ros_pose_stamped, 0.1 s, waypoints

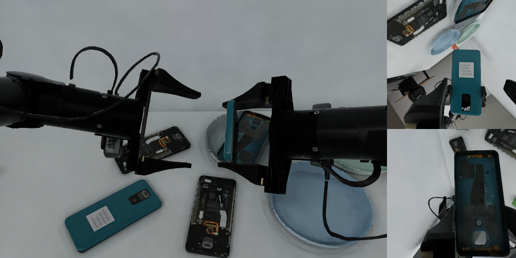R 346 -36 208, 46 76 -46, -79 11 -61, 76. L 378 27 191, 9 -94 -33, 78 -14 61, 99. Camera 27 20 524, 72 -1 -69, -1 -100 0
right_pose: {position: {x: 0.3463, y: -0.0361, z: 0.2079}, orientation: {x: -0.665, y: 0.537, z: 0.071, w: 0.515}}
right_gripper: {position: 0.0759}
left_pose: {position: {x: 0.3782, y: 0.0274, z: 0.1906}, orientation: {x: 0.722, y: 0.378, z: -0.220, w: 0.536}}
left_gripper: {position: 0.0985}

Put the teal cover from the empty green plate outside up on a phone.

right_pose: {position: {x: 0.3412, y: -0.0280, z: 0.2182}, orientation: {x: -0.654, y: 0.533, z: 0.082, w: 0.531}}
right_gripper: {position: 0.0656}
left_pose: {position: {x: 0.3758, y: 0.0255, z: 0.1869}, orientation: {x: 0.719, y: 0.383, z: -0.225, w: 0.534}}
left_gripper: {position: 0.0995}
